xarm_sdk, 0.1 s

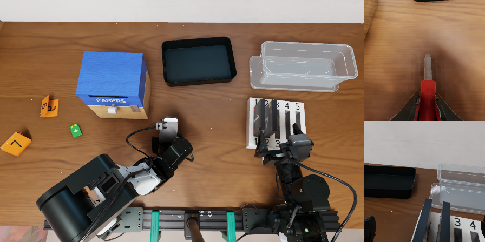R 243 -227 180, 99 10 -9, 10 -99 6, 91. L 288 75 24, 81 -4 -58, -4 -100 2, 12. Camera 62 33 786, 32 0 -95, 1 -100 0
right.set_servo_cartesian([242.8, -226.9, 180.3, 145.9, -84.1, 40.0])
right.set_gripper_position(850)
left.set_servo_cartesian([288.4, 74.6, 24.3, 178.0, -54.7, -0.8])
left.set_gripper_position(114)

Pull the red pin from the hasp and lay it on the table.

right.set_servo_cartesian([242.8, -226.8, 180.5, 145.8, -84.2, 40.0])
left.set_servo_cartesian([285.2, 82.4, 17.3, 180.6, -54.0, -2.3])
left.set_gripper_position(0)
